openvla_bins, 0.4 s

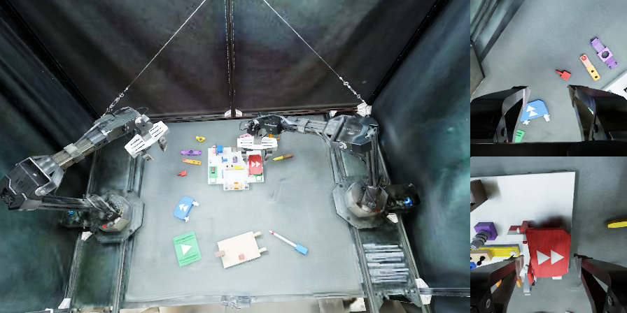R 82 23 1085, 0 67 74, 100 1 0, 62. L -285 -8 983, 5 47 88, 73 -62 29, 45. Camera 1036, -2 -43 -90

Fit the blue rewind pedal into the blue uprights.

135 110 97 131 129 127 245 144 148 132 121 155 166 253
